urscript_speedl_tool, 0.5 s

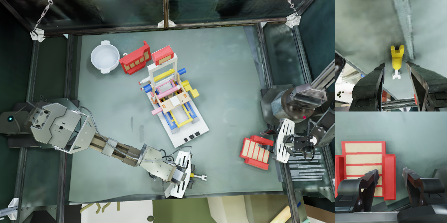R 361 829 107, -31 94 12, 34 -1 94, 39. L 86 846 -29, 38 92 -8, 21 0 98, 34. Camera 861, -1 97 26, 100 1 0

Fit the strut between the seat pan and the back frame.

speedl(in_tool([0.000, 0.001, 0.002, -0.02, 0.01, 0.01]), a=5) # right
rq_move(255) # right
speedl(in_tool([0.002, 0.000, 0.002, 0.01, -0.01, 0.00]), a=5) # left
rq_move(255) # left
